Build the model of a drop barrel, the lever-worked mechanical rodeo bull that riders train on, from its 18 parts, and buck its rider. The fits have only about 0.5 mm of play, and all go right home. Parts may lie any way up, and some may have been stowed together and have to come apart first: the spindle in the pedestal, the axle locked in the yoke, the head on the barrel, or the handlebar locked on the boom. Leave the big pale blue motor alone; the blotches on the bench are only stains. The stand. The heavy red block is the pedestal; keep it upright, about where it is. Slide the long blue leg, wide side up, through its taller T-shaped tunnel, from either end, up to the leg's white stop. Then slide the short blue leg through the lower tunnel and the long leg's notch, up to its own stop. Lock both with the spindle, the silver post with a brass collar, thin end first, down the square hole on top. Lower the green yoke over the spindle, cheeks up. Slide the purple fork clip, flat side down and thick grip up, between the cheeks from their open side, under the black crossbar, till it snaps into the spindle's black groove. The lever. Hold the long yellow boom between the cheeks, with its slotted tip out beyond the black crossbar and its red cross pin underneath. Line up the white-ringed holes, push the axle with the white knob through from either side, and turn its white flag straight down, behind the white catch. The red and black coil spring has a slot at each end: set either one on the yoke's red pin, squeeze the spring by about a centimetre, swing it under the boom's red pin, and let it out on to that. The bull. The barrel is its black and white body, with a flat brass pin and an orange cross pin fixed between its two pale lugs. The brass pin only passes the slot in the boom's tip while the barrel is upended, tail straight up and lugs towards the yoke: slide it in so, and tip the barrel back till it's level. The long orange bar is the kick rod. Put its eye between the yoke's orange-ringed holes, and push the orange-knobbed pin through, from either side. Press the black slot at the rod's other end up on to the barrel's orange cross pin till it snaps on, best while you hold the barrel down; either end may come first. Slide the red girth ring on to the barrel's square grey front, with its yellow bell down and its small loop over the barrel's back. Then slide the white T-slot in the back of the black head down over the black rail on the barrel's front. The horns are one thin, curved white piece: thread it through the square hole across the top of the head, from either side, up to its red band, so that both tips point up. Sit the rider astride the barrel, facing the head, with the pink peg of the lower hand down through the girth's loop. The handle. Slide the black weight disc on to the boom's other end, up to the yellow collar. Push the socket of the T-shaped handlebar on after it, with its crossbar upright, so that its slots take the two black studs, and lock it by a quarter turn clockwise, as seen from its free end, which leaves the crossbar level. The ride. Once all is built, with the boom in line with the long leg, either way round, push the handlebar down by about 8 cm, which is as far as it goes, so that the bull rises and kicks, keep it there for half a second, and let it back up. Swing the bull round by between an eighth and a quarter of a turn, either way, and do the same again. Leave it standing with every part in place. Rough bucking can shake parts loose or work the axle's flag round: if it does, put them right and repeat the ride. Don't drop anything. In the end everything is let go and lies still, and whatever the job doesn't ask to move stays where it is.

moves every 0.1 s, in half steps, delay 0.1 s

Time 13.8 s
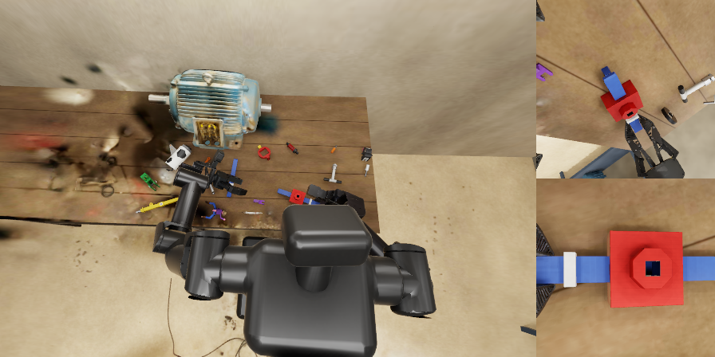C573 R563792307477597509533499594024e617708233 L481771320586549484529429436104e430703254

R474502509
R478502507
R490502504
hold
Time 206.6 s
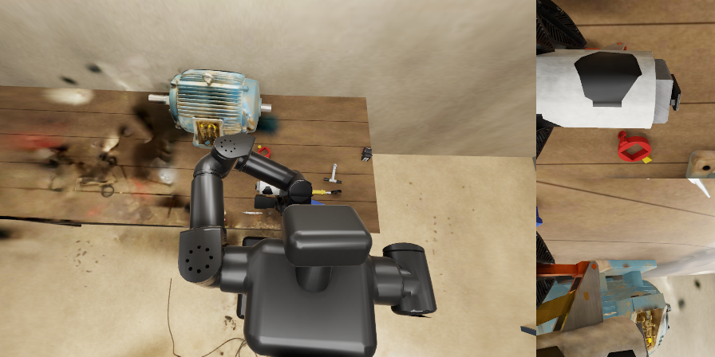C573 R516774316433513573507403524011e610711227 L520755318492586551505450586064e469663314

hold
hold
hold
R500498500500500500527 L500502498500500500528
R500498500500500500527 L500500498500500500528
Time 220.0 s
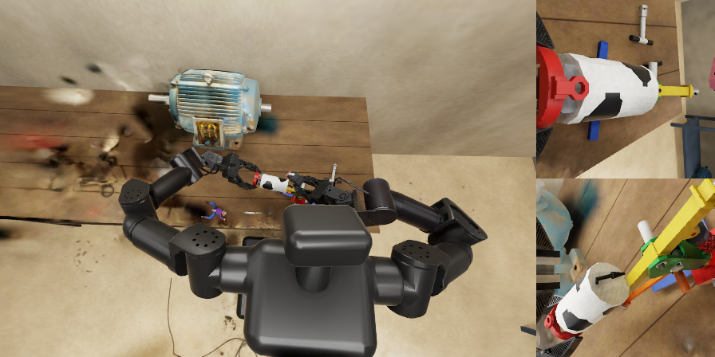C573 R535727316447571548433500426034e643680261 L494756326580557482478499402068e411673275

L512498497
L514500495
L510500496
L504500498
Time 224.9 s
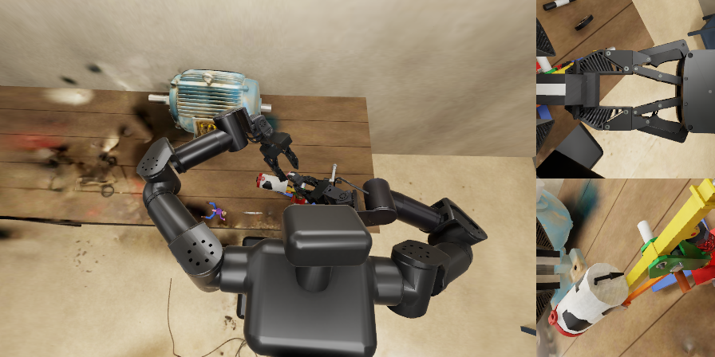C573 R535727316447571548433500426034e643680261 L528721322553570452433501426056e427664299

L511516486
L504508492498500502460
L502504496498500502460
L502500498498502500460
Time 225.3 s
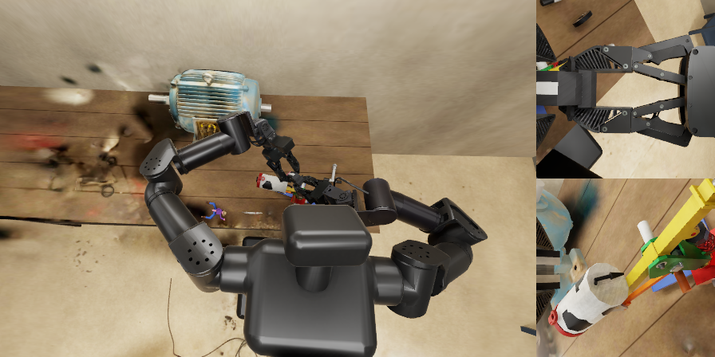C573 R535727316448571548433500426034e643680261 L530723320552570452433500426037e428665300

L500500498500500500473
L500500498500500500473
L500500498500500500473
hold
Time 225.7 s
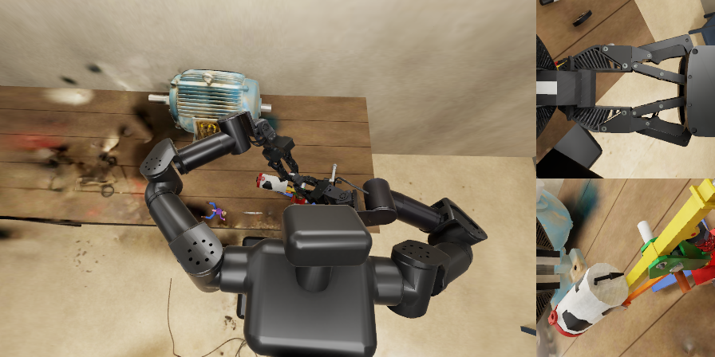C573 R535728316448571548433500426034e643680261 L530723320552570452433499426028e428665300

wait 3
R500498500500500500526
R500498500500500500526
R500500500500500500524
R500500500500500500511
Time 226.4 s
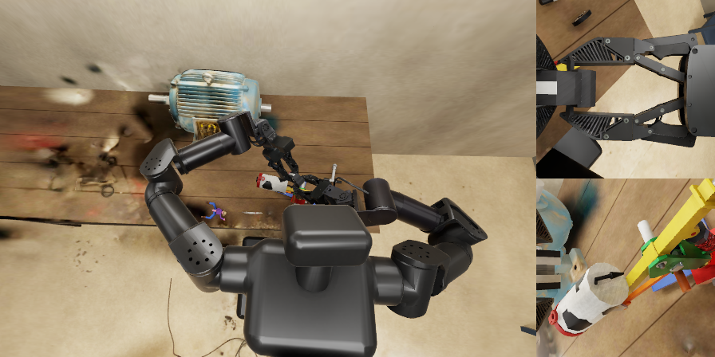C573 R535727316447571548433499426057e643680261 L530723320552570452433499426028e428665300

hold
hold
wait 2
R504494496
R508488492
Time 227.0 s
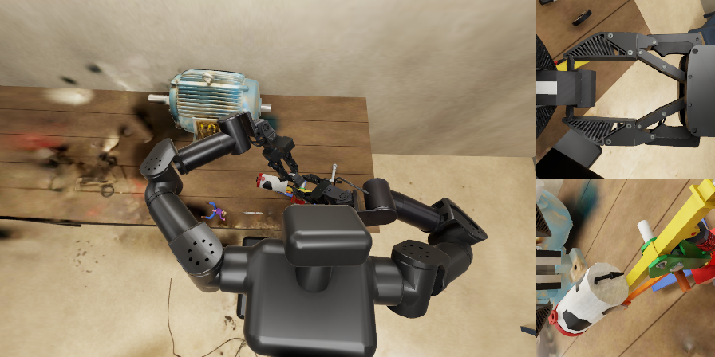C573 R535727316447571547433499426059e643679261 L530723320552570452433499426028e428665299

R521474485 L488502503500498500490
R529462479 L476502507500494500490
R527470487494510502500 L443506514498484500490
R518482495486520505500 L419506520498478498490
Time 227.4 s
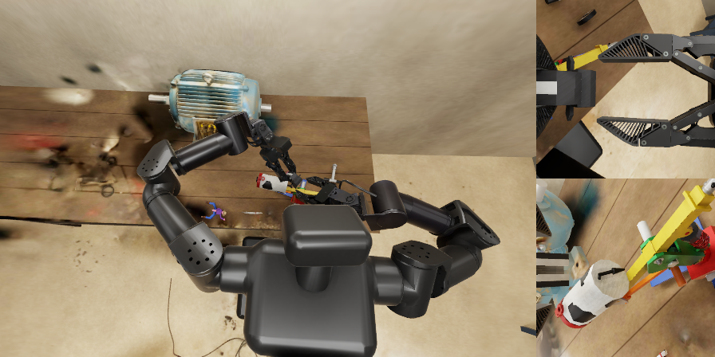C573 R538722312447571547432498427059e646676259 L526724321554570453435499424028e425665297

R506502504478532509532 L397510524500472500490
R501518512470540511532 L391510523500468500490
R492526508465540512524 L385510521498468500490
R492526510466540510509 L385510519500468502490
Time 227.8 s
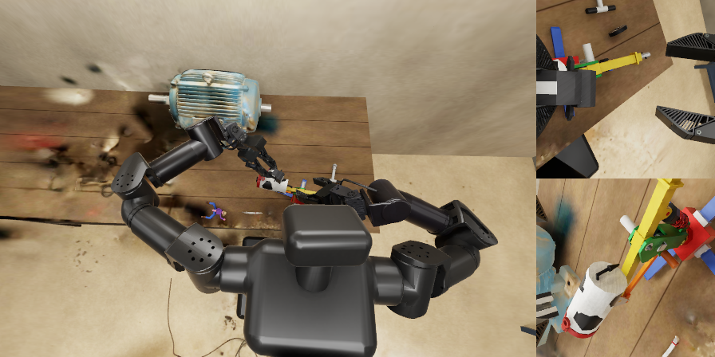C573 R540722312453576545417481447086e645678259 L507726325562569464451499413028e412661285

R490526508464540510500 L387520519500468504490
R490524510464540508500 L391526515500468504490
R488524509464538508500 L411540510502474504490
R486522509464538508500 L430548503502480504490
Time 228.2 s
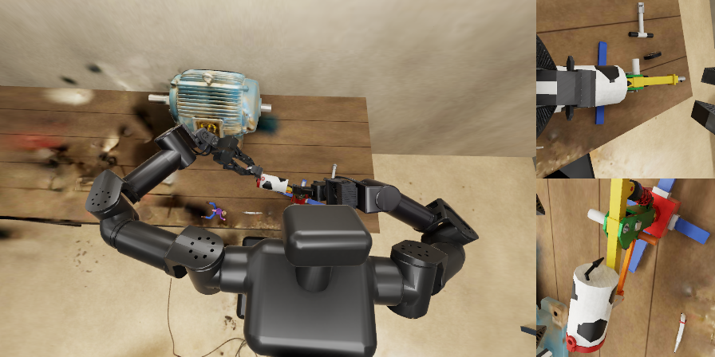C573 R537727315461585536408464485091e638686262 L484731329568571481473500404028e403656272

R488520509464540506500 L470542497500488502490
R486520507464540506500 L498532494
R486520507462540508500 L512520495
R486518509462540508500 L510512496
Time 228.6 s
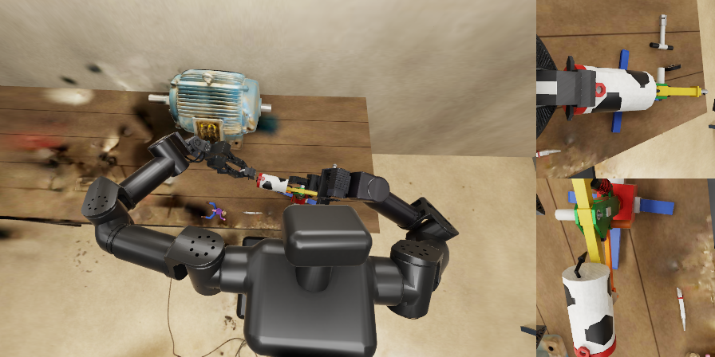C573 R535730316465590524410460518091e631692264 L480737329568572484478499402028e402656269

R487516511464540506500 L504506500
R486514509464538506500
R484514509464538506500
R483514511464540506500e473504525
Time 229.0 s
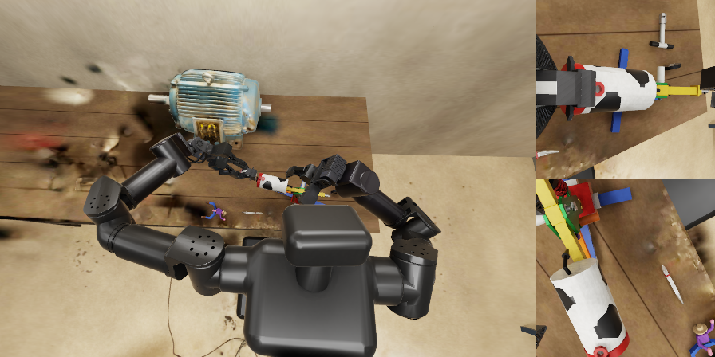C573 R532733318465593509422466553091e623697266 L481738329568572484478499402028e402657269

R484514509462540506500e479496529
R487514513464538502500
R483514511464538502500
R482512509464540504500e475498527
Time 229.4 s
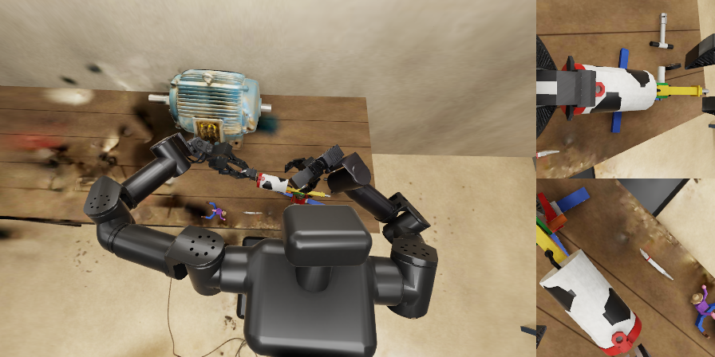C573 R529736320462592494443482580091e617699270 L481738329568572484478499402028e402657269

R481510511464540504500e483490529
R485512513466540501500
R481514511464540502500
R480516509464540504500e475496523
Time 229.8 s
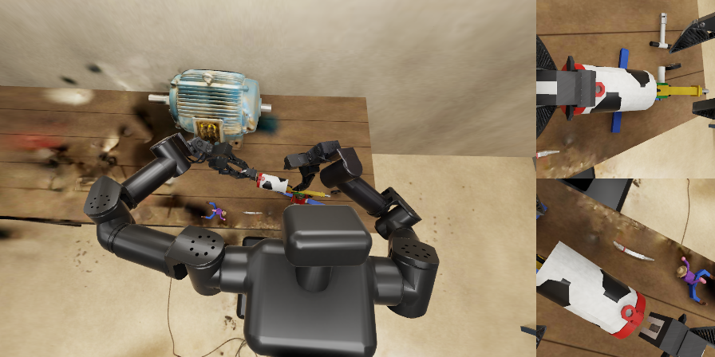C573 R525739321456588482469505595091e611699274 L481738329568572484478499402028e402657269

R482518509464540502500e479492525
R485520513464540498500
R479522511466538501500
R480524509466538503500
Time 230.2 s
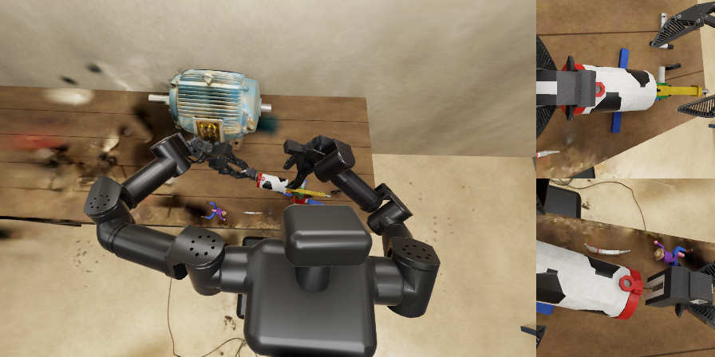C573 R521742323448581473498530595091e604699278 L481738329568572484478499402028e402657269

R484522505472532501500e481496513
R486520503478526499500e491492514
R498512508486516497500
R498508504490510500500
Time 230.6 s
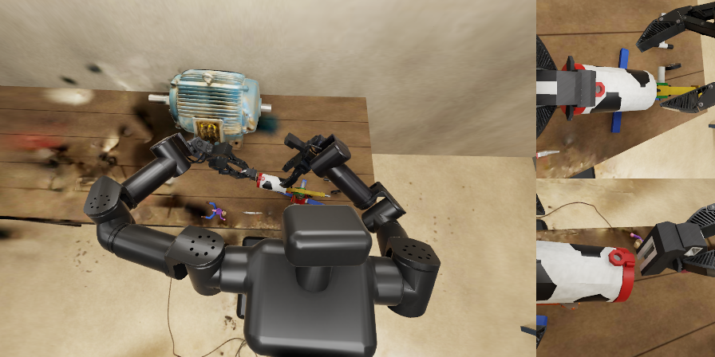C573 R518746324441575470516547586091e600699280 L481738329568572484478499402028e402657269

R500504504496506500500
hold
hold
hold
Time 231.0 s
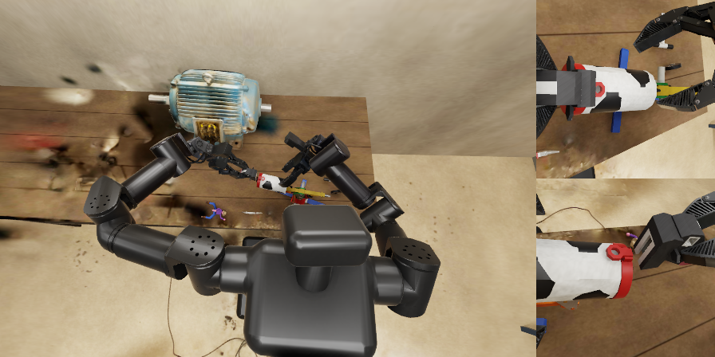C573 R517747324440574470519550585091e599699280 L481738329568572484478499402028e402657269

hold
L502506498
L506512496498500498490
L508516494496500496490
L508516496
L504510498
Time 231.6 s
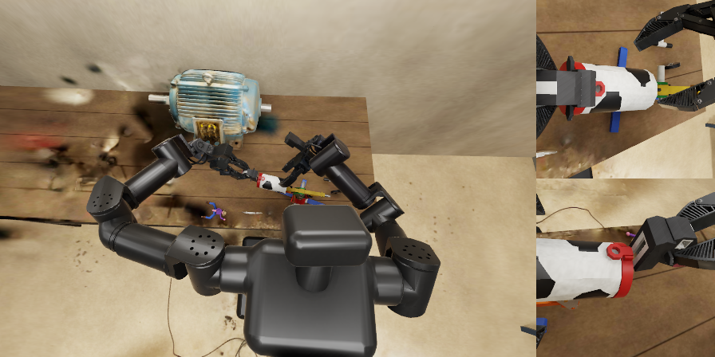C573 R517747324440574470519550584091e599699280 L482740328569571484478499402028e403658270

hold
hold
hold
L500504500500500498490
L500508500
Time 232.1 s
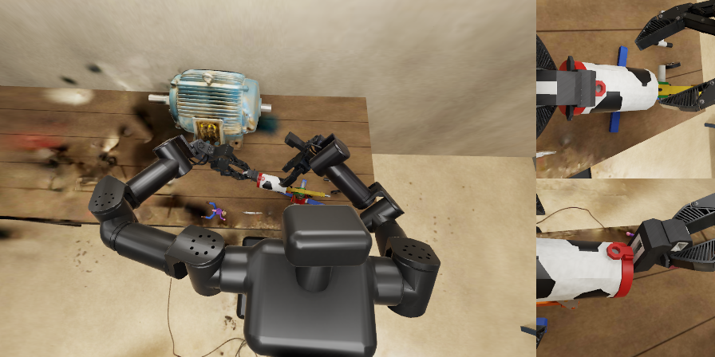C573 R518747324440574470520550584091e599699280 L483741328569570483478499402028e403659271

L500512498
L502512498
L500508498
hold
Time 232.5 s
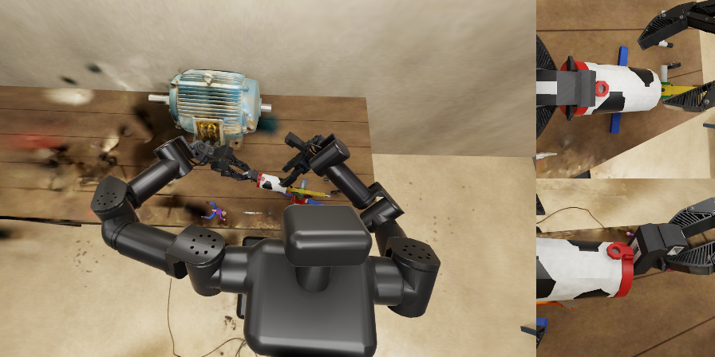C573 R518747324440574470520550584091e599699280 L483743328570570483478499402028e404660271

hold
hold
L500512500
L500524500
L500530498
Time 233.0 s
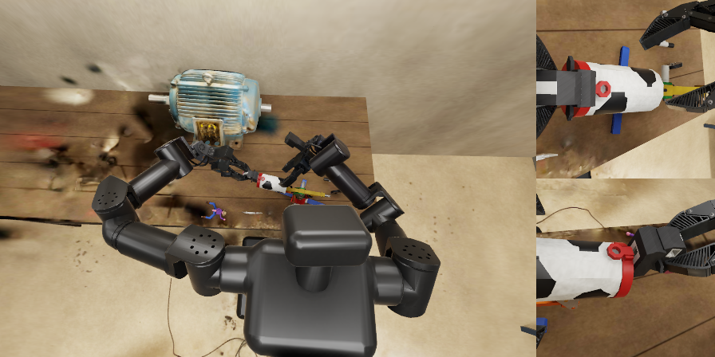C573 R518747324440574470520550584091e599699280 L483745328570570484478499402028e404660271

L500528498500500498490
L500522498
L500520496
L502512498
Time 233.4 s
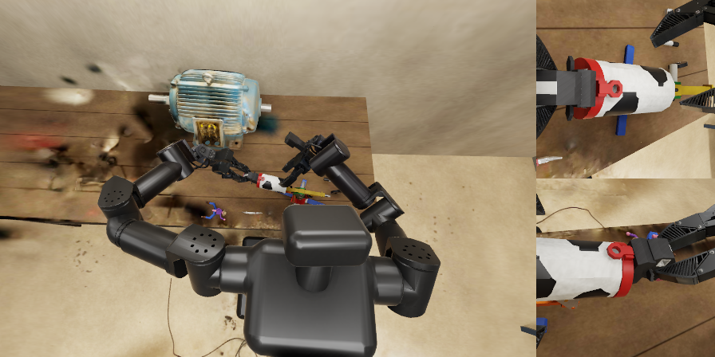C573 R518747324440574470520550584091e599699280 L483750328570569484478500402028e405663272

L502504500
hold
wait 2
L500502498500500500528
L500500498500500500528
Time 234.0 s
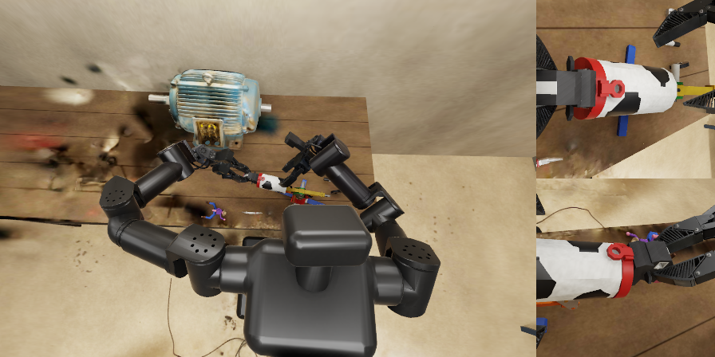C573 R518747324440574470520550584091e599699280 L483751328570569484478500402029e406663273

L500500498500500500525
L500500500500500500510
hold
hold
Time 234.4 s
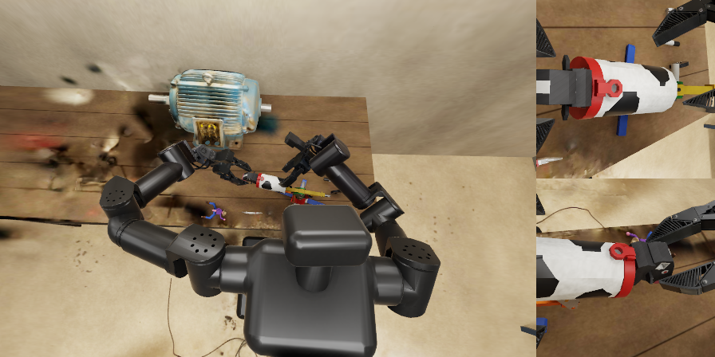C573 R518747324440574470520550584091e599699280 L483751328571569484478500402054e405663273

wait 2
L492494502
L488488503
L474472509
L461458512
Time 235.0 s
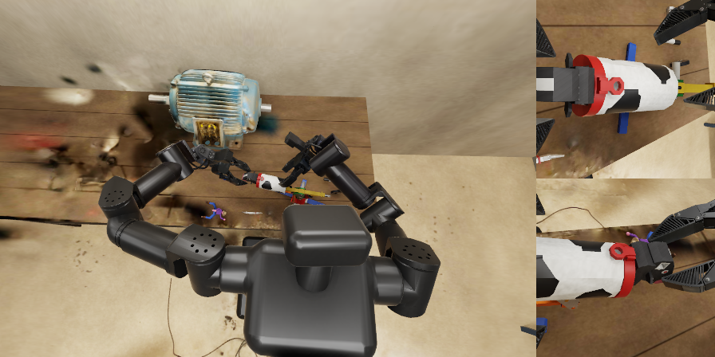C573 R518747324440574470520550584091e599699280 L481750327570569483478499403054e405662272

L460456498514516501500
L463460478526534501500
L471470469528542501480
L478476465530544501480
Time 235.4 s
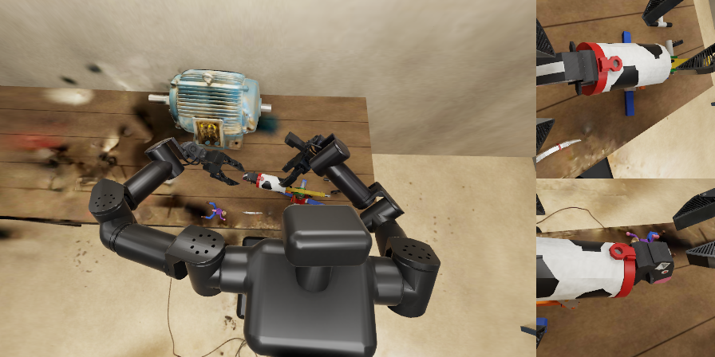C573 R518747324440574470520550584091e599699280 L474742324567571479461510408052e403659269

L490486466530546501485
L496492464528546503495
L507502466528546501500
L515508469528548499500
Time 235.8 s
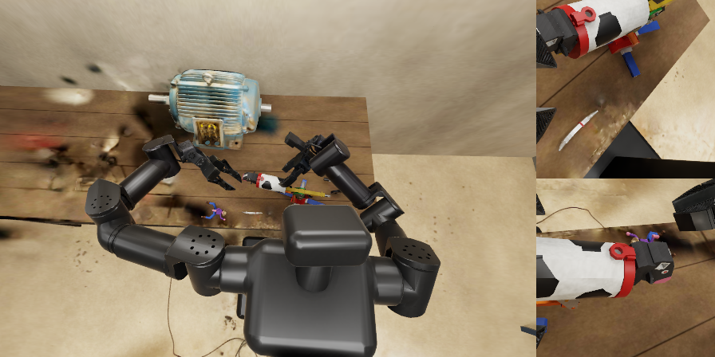C573 R518747324440574470520550584091e599699280 L472741315556579473429527435035e403658270

L519518471526548501500
L523520475526548501500
L525522477524548499500
L525524479524550499500
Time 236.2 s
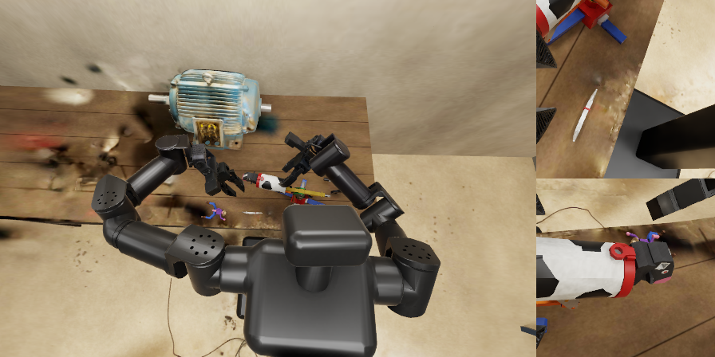C573 R518747324440574470520550584091e599699280 L475747308544585470411535470036e405661273

L527528479524550499500
L527526479522550499500
L525528479522550499500
L527528481522550499500
